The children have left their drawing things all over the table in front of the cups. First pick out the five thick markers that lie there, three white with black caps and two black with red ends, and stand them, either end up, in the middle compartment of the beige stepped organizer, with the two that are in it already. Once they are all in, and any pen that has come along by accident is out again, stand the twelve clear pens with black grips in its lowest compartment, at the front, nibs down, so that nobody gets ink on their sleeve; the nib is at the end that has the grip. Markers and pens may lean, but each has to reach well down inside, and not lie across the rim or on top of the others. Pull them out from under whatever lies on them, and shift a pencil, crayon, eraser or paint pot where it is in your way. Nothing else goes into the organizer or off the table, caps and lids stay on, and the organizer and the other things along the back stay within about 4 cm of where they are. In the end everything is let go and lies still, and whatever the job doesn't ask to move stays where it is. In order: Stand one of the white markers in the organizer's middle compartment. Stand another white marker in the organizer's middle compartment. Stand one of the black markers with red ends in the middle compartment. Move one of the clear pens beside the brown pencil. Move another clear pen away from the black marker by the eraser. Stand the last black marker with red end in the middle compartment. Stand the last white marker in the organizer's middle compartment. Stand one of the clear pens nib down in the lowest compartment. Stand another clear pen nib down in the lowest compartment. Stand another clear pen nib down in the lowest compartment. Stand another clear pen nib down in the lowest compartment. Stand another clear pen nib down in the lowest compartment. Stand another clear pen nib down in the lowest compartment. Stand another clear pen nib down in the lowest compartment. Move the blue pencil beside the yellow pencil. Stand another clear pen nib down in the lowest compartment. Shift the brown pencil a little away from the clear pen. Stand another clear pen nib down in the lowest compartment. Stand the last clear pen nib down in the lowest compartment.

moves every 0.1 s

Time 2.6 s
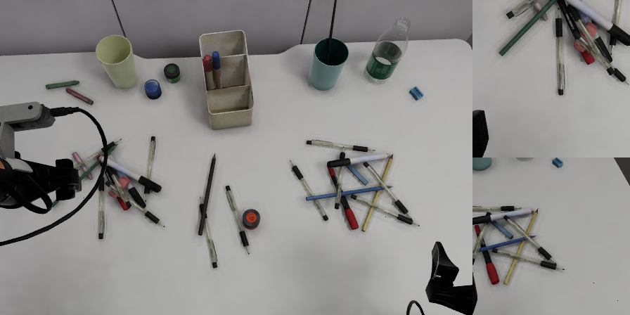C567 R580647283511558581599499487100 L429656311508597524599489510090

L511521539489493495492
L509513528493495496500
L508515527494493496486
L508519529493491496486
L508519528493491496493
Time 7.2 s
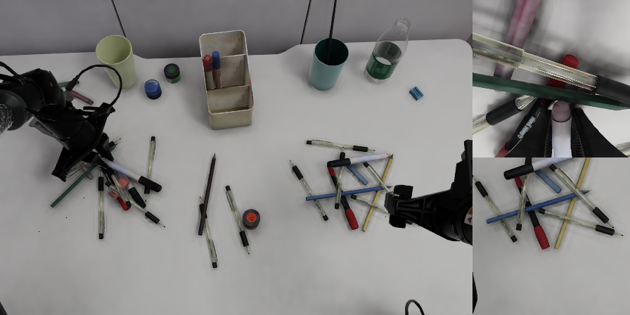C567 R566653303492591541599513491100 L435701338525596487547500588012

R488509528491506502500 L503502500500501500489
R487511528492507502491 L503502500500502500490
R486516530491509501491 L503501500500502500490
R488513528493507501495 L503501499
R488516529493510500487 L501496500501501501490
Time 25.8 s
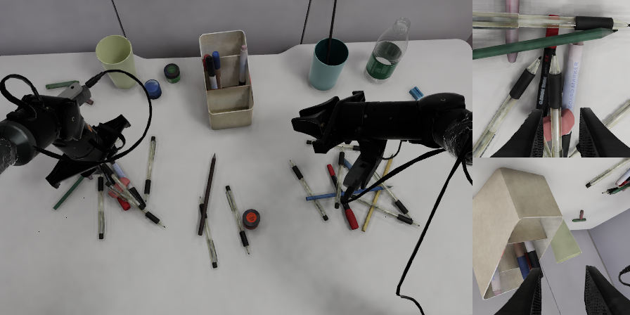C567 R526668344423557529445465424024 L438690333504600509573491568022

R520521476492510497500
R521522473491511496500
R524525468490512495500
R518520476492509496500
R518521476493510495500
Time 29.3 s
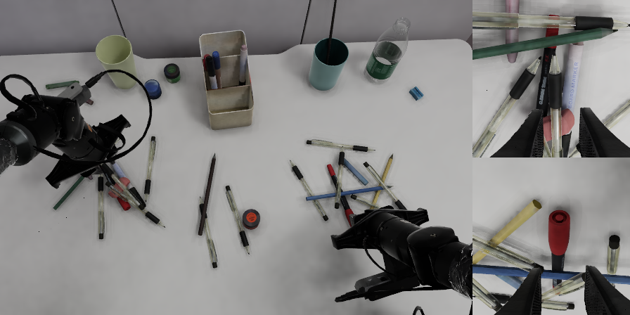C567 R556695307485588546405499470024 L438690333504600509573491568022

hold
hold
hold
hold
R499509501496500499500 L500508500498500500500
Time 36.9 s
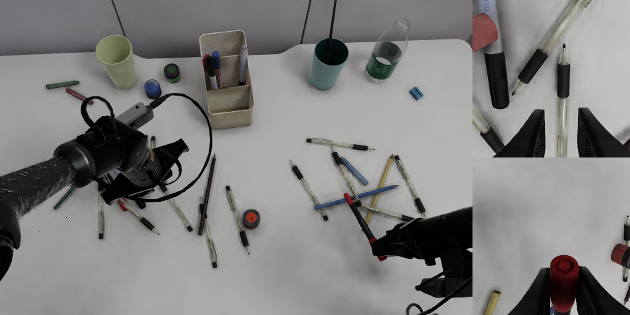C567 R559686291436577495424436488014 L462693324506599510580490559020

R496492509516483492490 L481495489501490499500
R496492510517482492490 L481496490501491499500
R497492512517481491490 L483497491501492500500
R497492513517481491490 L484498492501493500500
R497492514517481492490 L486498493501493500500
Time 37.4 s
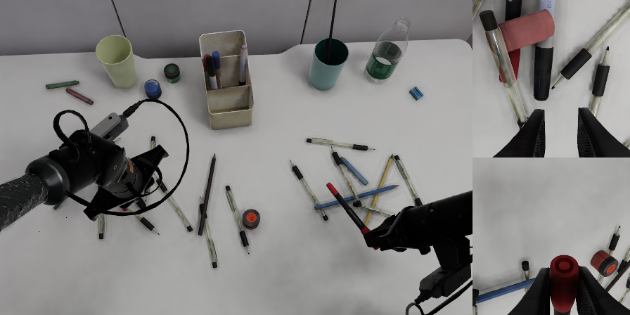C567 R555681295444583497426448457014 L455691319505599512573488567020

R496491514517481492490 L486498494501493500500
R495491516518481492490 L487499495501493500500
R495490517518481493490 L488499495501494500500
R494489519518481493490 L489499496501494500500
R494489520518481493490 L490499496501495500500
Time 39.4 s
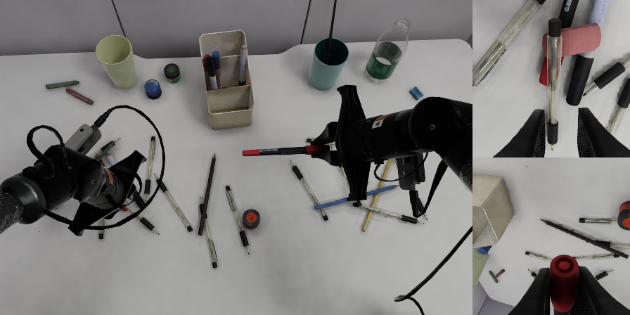C567 R531658327453585525510533406014 L448690315505599514563486576020

R482484537521483493490
R480484538521483493490
R480484539522483493490
R479484540522484492490
R479483540523484492490
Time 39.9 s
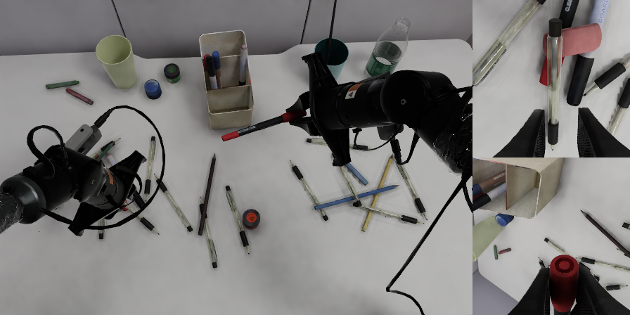C567 R521652339452581534533553422014 L448690315505599514563487576020

R478483540523484492490
R478483540523484492490
R478484540523485491490
R479484539524485491490
R480485537524486490490
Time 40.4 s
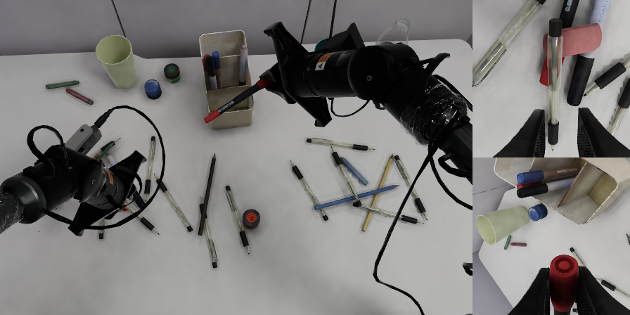C567 R512647351450575543551566444014 L448690315505599514563487576020

R481485535524486490490
R482486533524486489490
R484486532524486489490
R485487530524486488490
R486487529524487488490
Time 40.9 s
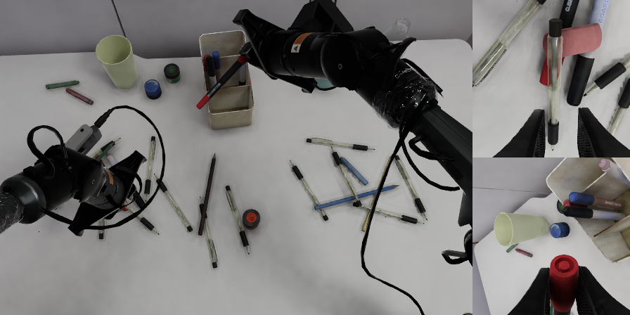C567 R503643362449568553569569477014 L448690315505599514563487576020

R486488527524487488490
R487488526524487487490
R488488524524487487490
R489488523524487486490
R489488521523487486490
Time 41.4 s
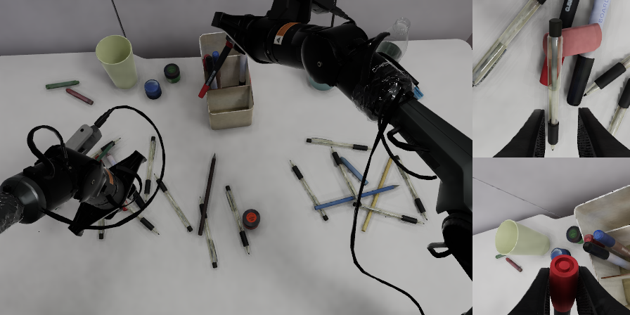C567 R498642369449562560580559508014 L448690315505599514563487576020

R490488520523488486490
R491489519523488485490
R492489518524488485490
R492489517524488485490
R492489515523489485490
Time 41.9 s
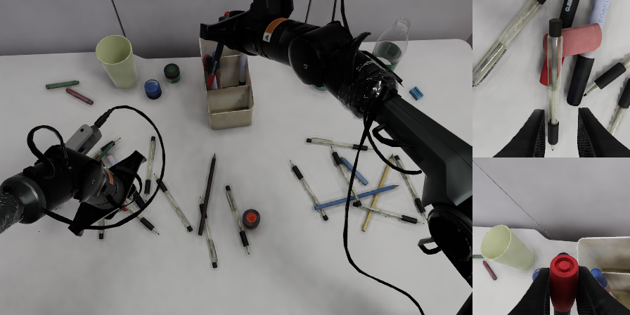C567 R495641374449556565586538534014 L448690315505599514563487576020

R494489512517492489490
R495489512517492489490
R495489512519491488490
R494490512522489486490
R493490512523489484490
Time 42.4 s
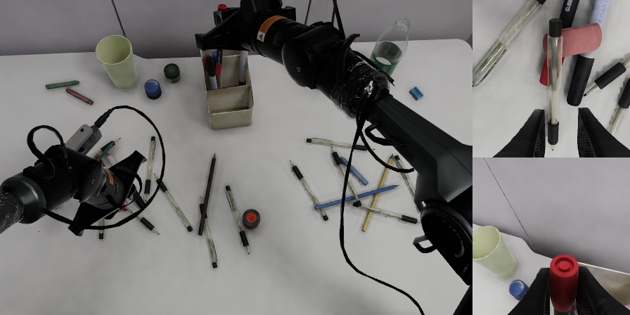C567 R493640377449551569585516551014 L448690315505599514563487576020

R495492509517492489490
R497494506511496494490
R498495505507498497490
R498495504505499499490
R499496504505499499490
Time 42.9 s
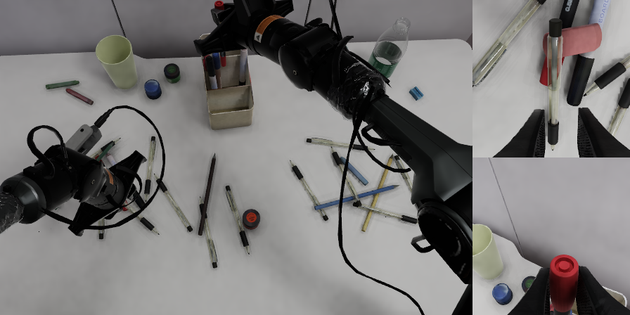C567 R492639378449548571583505556014 L448690315505599514563487576020

R499495504505499500490
R499496504504499500490
R500498502
hold
hold
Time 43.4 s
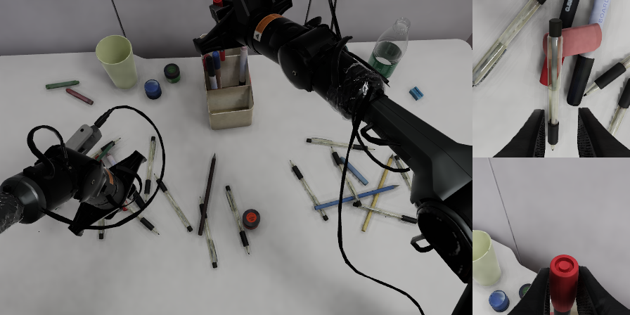C567 R492638379448546572582502557014 L448690315505599514563487576020

hold
R501509501 L502509499498501501500
R500516502 L503518499495501503500
R500527502 L503522500494501503500
R500535502 L503522501494500503500
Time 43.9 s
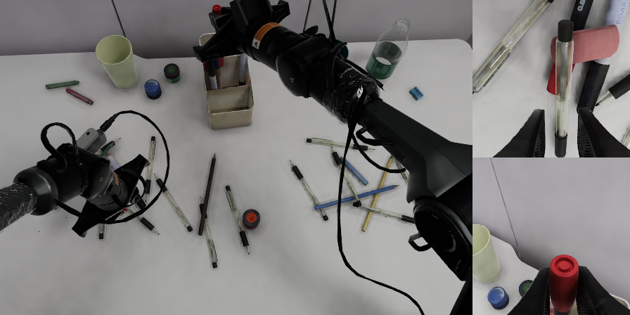C567 R491644378448546572582503557014 L448696315502600507563493577020

R501538502 L504517501495501503500
R501539502500501500490 L503514501496501502500
R501535502 L503510501497501501500
R501532501 L502508500
R501527501 L502505500
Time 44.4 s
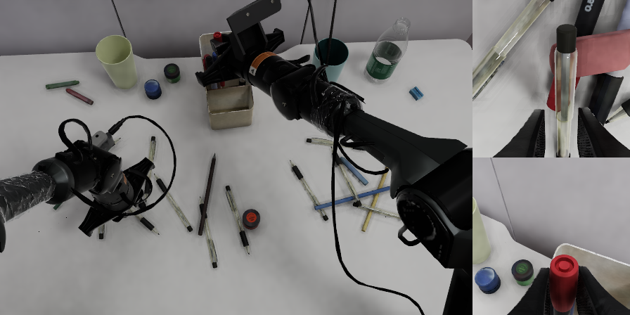C567 R491660378449546572582502557014 L448702315499600502563499577020

R501523500 L502502500
R501519500 L502501500500500500480
R501516501 L502501500499500500480
R501513501 L502501500499500500492
R501512501 L501501500499500500492
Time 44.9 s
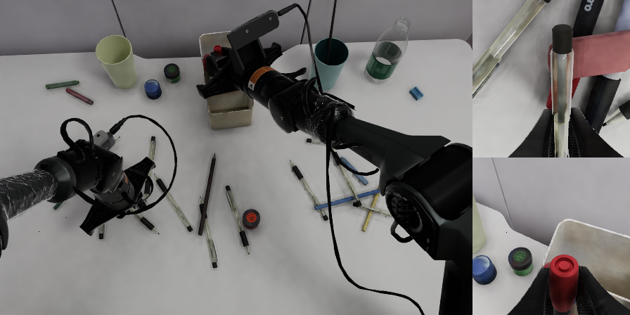C567 R491668378448546572582503557014 L448702316499600502563499577009

R501510501 L501496498501500500492
R502509500 L501491497502501499493
R502506500499500500514 L503482490503501495493
R502504501499500500511 L504475482504501491493
R502502501500500500508 L508483469500501488493
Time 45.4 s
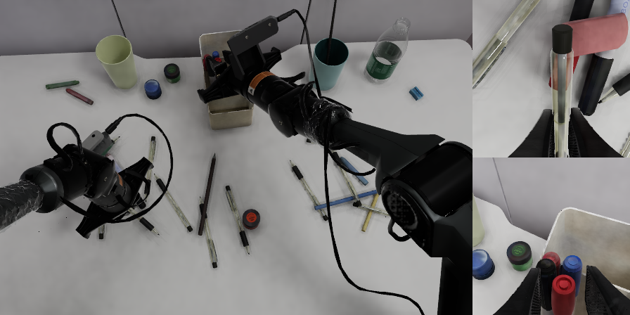C567 R491670377448546572582502557025 L450697313505600506564492576009

R502502501 L512493461495501486493
R502501501 L511500466494501488493
R504498497 L509509470492500490493
R506494494 L508517473490500492493
R511485487 L506520479490500495493
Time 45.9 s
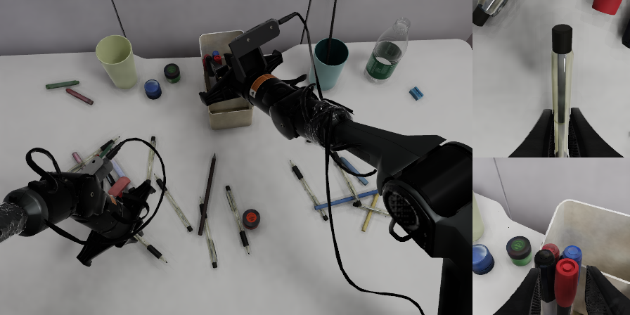C567 R492671376448547572582503557025 L454699300519598495564491576009

R514473482501501501500 L504521484490499498493
R522474477500500497500 L502518490492499500493
R529481475499499493500 L501514493494499500493
R535497476496499488500 L500510497496499500493
R539508477494499485500 L501508500497499500493
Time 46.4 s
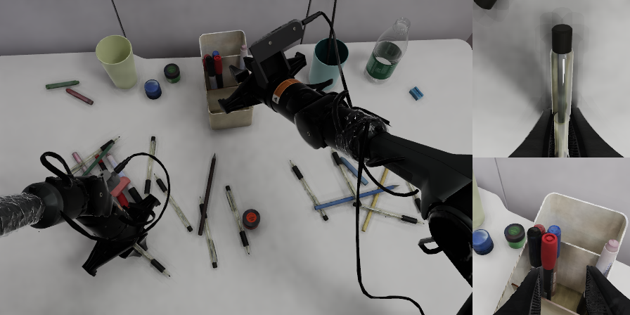C567 R502663368451550571582497558025 L455705296519597485564500577009

R538517479493498483500 L501504502
R537521481492498484500 L501501502
R534522484492498484500 L501500502500499499514
R532523486491497484500 L501499502501499499512
R529522487491496484500 L501499502501499499508
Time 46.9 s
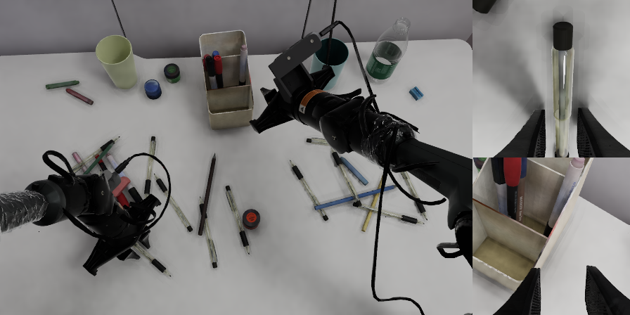C567 R516672362462566564578486561025 L455706296519597484564500577020

R527522487491495484500 L501499502
R525521487491494485500 L499491502504498498500
R523521488491494485500 L498482503507498497500
R521520489490494486500 L496470503512497496500
R519520490490494487500 L494462502515497495500
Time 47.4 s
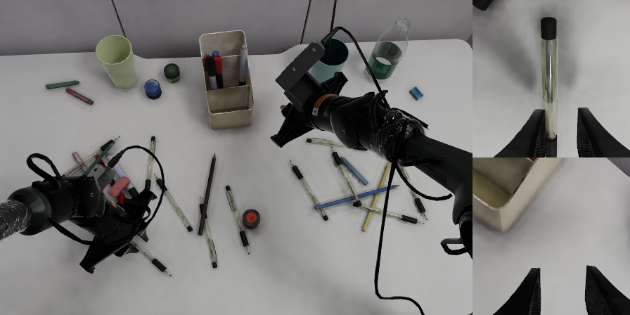C567 R525680358471579554569478569025 L455699298523597495562490578020

R513514494493495490500 L495472500511498496500
R512512495493494491500 L495485500512497495500
R512513495492493490500 L496494501515496494500
R513514495491491489500 L495496505520497494500
R513515494490491489500 L495494510524497496500
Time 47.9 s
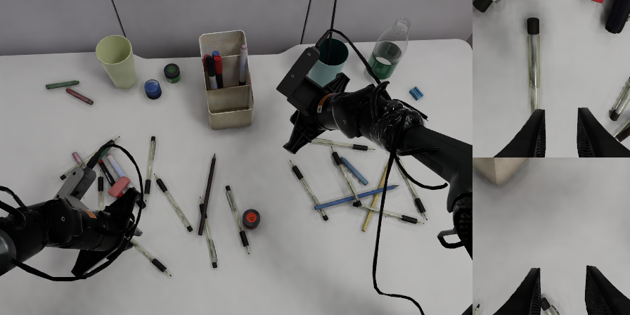C567 R530685356478587544558476577025 L453693300530594517557468576020

R512514493490491489500 L494494514525499501500
R511513493490491490500 L493495516525500505500
R510512493490490490500 L494496516523503510500
R510511494490490490500 L493497516521505513500
R509510494490489490500 L494497515518506516500
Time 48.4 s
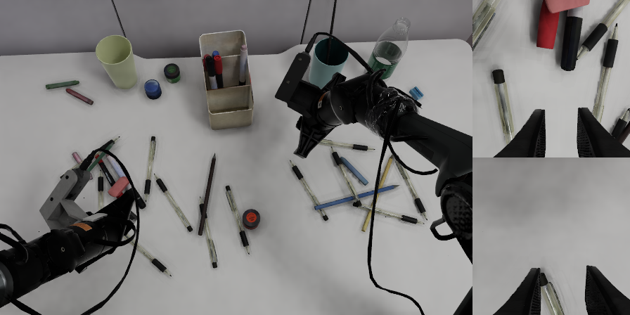C567 R533690354485594531545479587025 L451691307523586546563451560020

R509510494490489491500 L493499512515506519500
R507506495493492493500 L493502506509504515500
R507506495493492494500 L493502505507503516505
R507505495492492494500 L495501505506504517505
R506504496493493494500 L496500505505504515500
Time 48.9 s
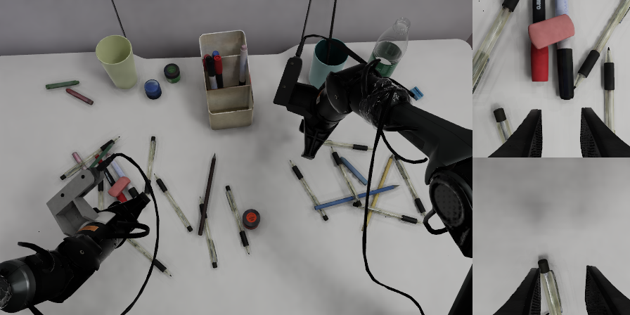C567 R535693353489597521532483593025 L449692310507583556576460550024

R506505495493492494500 L496499507505503516500
R506505495492490493500 L497498508505504519500
R507505495491488493500 L497498509505504523500
R507505494490488493500 L496497508504503525500
R506503494492492495500 L497498505503501517500
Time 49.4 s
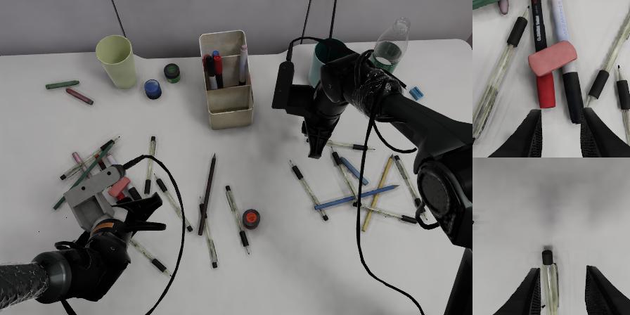C567 R536695353494599512518489598025 L448691313487579560587480545024

R505501495494495496500 L498498502502501509500
R504500496497498498500 L499498501501500503500
R503499497498499498500 L501498501
R503500497 L501498501
R503500496
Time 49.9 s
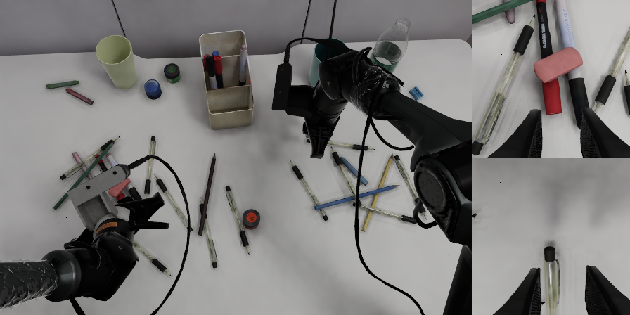C567 R537695352496599510515491598025 L447691314483578560588484545024

R502499498
R501499498
hold
hold
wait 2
L500500500500501495500
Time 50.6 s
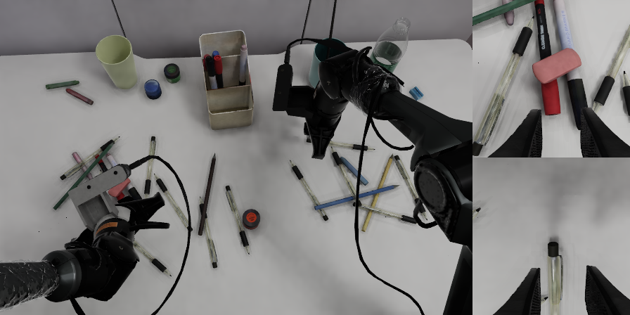C567 R537695352497600509514492599025 L448691314483578561588484545024

L500500501500501490500
L501501501499501483500
L500502500497500478500
L500503499494500476500
L500503498492499476500
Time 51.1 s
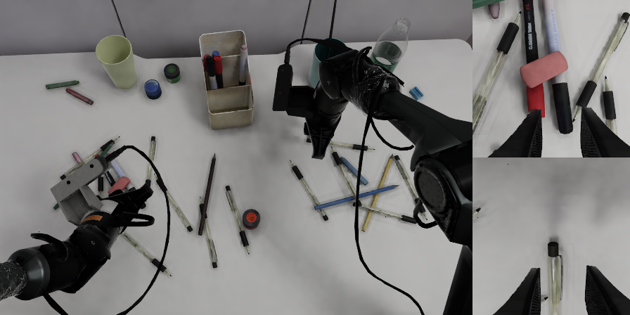C567 R537695352497600509514492599025 L447690316502580560581464546024

L500504497489499479500
L500504497487499482500
L500503497484500487500
L500501500484501490500
L500500501483504496500
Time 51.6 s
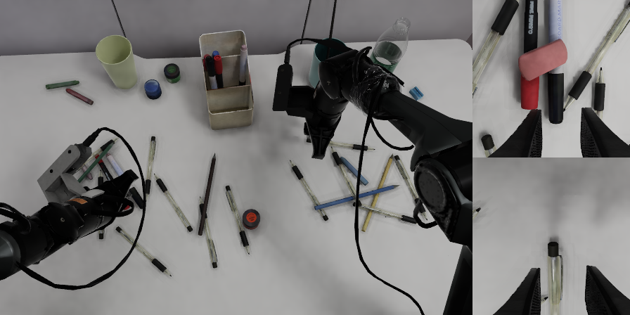C567 R537695352497600509514492599025 L447691318519587546571455554024

L499501499481505501500
L496503498480506509500
L493504496481508514500
L491504497483508518500
L491503496486509521500
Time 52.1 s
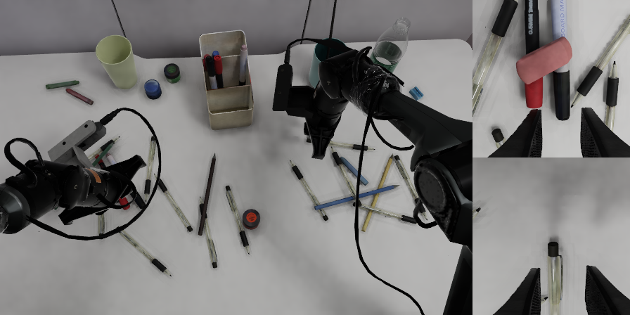C567 R537695352497600509514492599025 L447691319514596526579474555024

L493503495490505515500
L493502495494502509500
L494502495497500504500
L495502496498499502500
L496501496
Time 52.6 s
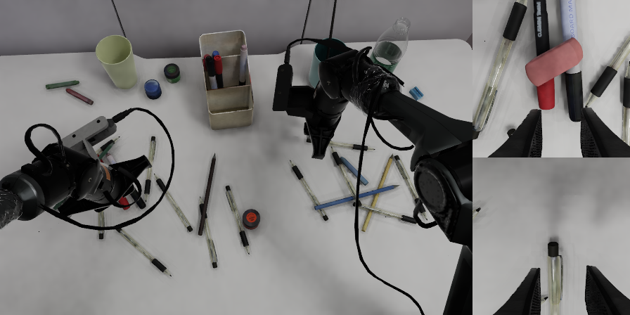C567 R537695352497600509514492599025 L446691319504598519585487552024

L496501496
L497501496
L498501497
L499501498
hold
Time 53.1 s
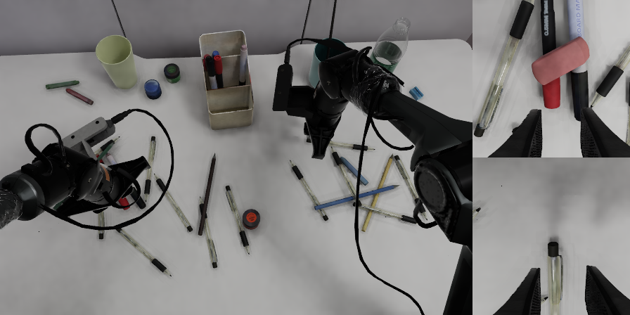C567 R537695352497600509514492599025 L446691318503598517584488552024

hold
L500511498499500503500
L500522498499500505500
L500528499498499506500
L500529501497499505500
L500523502497499503500
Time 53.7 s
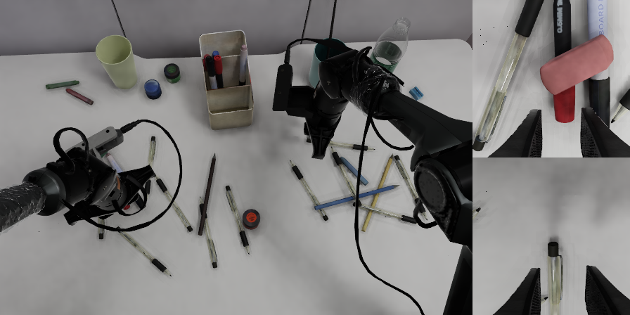C567 R537695352497600509514492599025 L445700317495599512585498553024

L501518504498499502500
L502512507499499500500
L503508508
L502506505
L501503506
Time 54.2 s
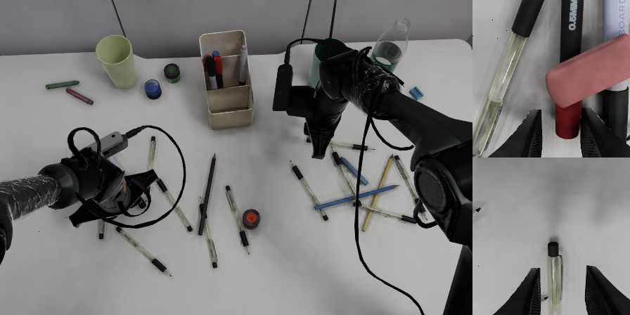C567 R537695352497600509514492599025 L445705317493599509584501554024

L501501506501500499476
L501501506501500499476
L501500506501500499486
L501500505501499499486
L502494503497500500486
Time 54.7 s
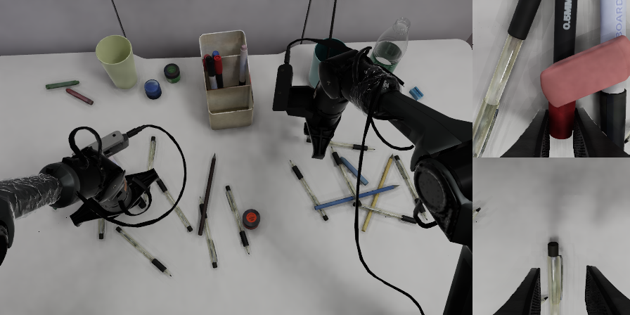C567 R537695352497600509514492599025 L445705318493599509584501554015

L502488501492500501490
L503481495485501500490
L504477489479501499490
L506476486476502497490
L506475485476502495490
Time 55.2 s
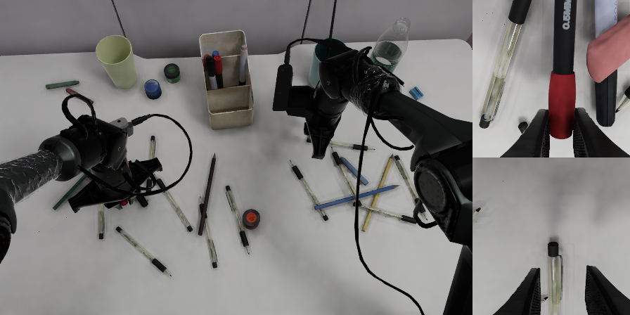C567 R537695352497600509514492599025 L447697317493599488586512550015

L506477486480500489490
L505479488484498485490
L505482491490495481490
L506483494494493478490
L506484496498491477490
